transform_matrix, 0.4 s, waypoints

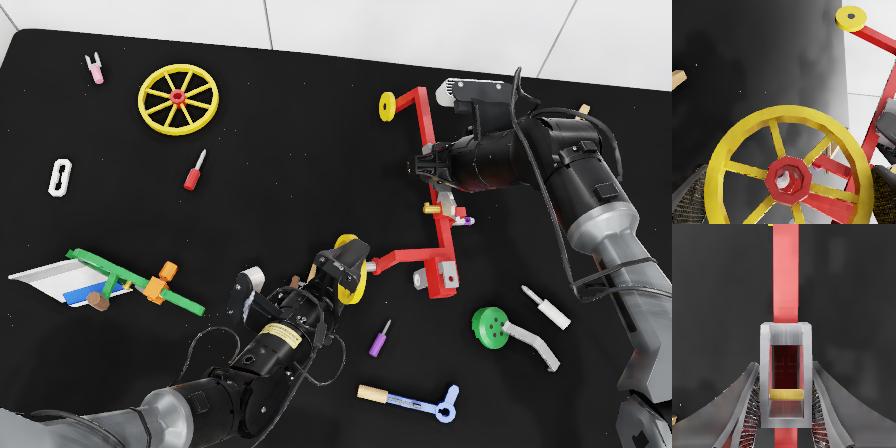R 455 -102 106, 32 37 -87, 23 -92 -31, 23. L 321 1 77, 77 -42 -48, 41 -24 88, 83. Camera 103 -8 800, 36 3 -93, 9 -100 0
right matrix: 0.920 0.234 0.316 0.455 0.107 -0.922 0.371 -0.102 0.378 -0.307 -0.873 0.106; gripper: 0.023
left matrix: 0.480 0.413 0.774 0.321 0.877 -0.240 -0.415 0.001 0.015 0.879 -0.477 0.077; gripper: 0.083

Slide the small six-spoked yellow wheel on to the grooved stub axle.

right matrix: 0.923 0.230 0.310 0.453 0.099 -0.918 0.385 -0.098 0.373 -0.325 -0.869 0.108; gripper: 0.000
left matrix: 0.481 0.419 0.771 0.322 0.877 -0.249 -0.411 0.002 0.020 0.873 -0.487 0.072; gripper: 0.042
